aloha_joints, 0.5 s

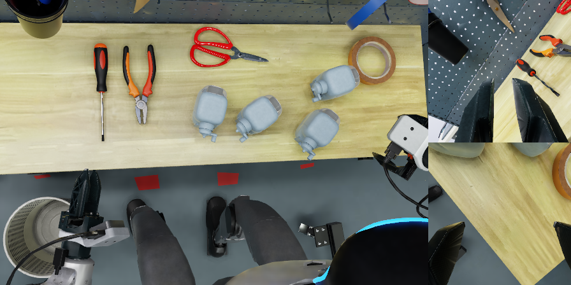R joints -8 -55 4 10 -3 13 51, 244 -289 100, 40 23 -89, 82 -52 23, 82. L joints 7 32 20 52 73 -74 56, 162 273 123, 99 -15 1, -8 -59 -80, 16. Camera 148 202 876, 10 -18 -98, 0 -98 18
[0.118, 0.555, 0.356, 0.903, 1.277, -1.290, 0.971, 0.20, -0.144, -0.954, 0.064, 0.172, -0.057, 0.227, 0.895, 1.00]

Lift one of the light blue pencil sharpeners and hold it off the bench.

[0.206, 0.583, 0.201, 0.609, 1.626, -1.079, 1.247, 0.19, -0.441, -1.000, 0.304, 0.125, -0.223, 0.257, 1.058, 1.00]
